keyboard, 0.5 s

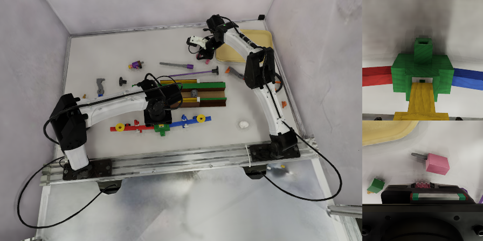R 83 868 695, -49 86 13, -25 1 -97, 25. L -99 790 292, -1 100 -2, 99 1 14, 59. Camera 885, -1 93 36, 100 2 0

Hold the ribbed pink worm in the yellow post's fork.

R> a18 r49 s7 i5 q3 j3 x5 L> s1 e1
